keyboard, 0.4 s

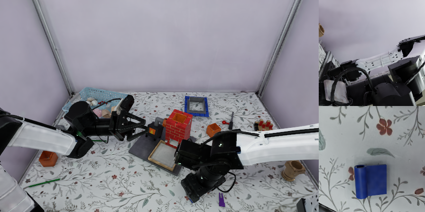R 123 595 294, -9 99 14, 86 0 51, 77. L -54 422 407, 99 -10 -9, -13 -92 -36, 61. Camera 678, 0 64 77, 100 1 0

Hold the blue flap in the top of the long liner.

R> a9 f6 w4 i1 j2 x1 L> f1 w1
